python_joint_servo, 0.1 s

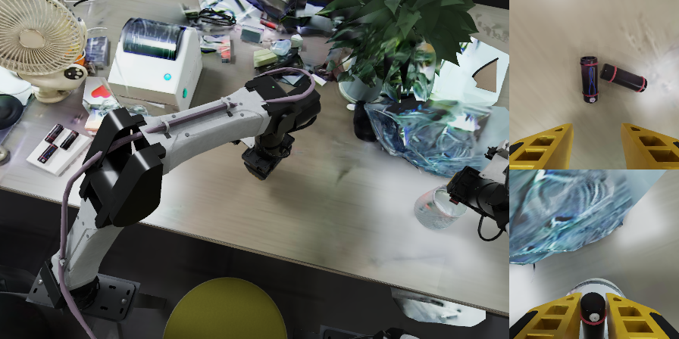R joints -22 87 58 -24 0 0, 367 -441 123, 56 -22 -80, -36 -93 0, 17. L joints -42 130 115 -70 0 -105, 345 -13 71, 7 -6 -100, 89 -44 8, 38. Camera 24 -7 698, 43 3 -90, 20 -98 7
right.servo_j([-0.376, 1.518, 1.011, -0.425, 0.007, -0.004])
right.gripper.move(0.017)
left.servo_j([-0.734, 2.275, 2.008, -1.216, 0.008, -1.840])
left.gripper.move(0.038)

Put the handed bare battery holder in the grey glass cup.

right.servo_j([-0.382, 1.416, 0.811, -0.181, -0.006, -0.014])
right.gripper.move(0.004)
left.servo_j([-0.736, 2.295, 1.975, -1.197, 0.012, -1.842])
left.gripper.move(0.039)
